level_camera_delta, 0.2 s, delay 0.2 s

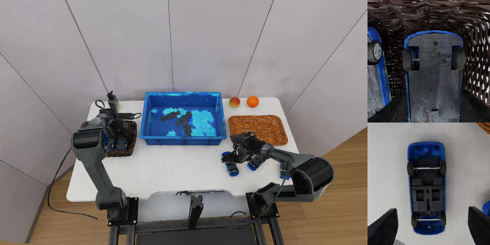R 249 925 387, -3 99 12, 97 0 25, 70. L -322 943 517, 1 100 1, 100 -1 2, 49. Camera 1018, 0 84 55, 100 0 0

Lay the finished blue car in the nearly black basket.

R500500500500500500501 L499508506504500499490
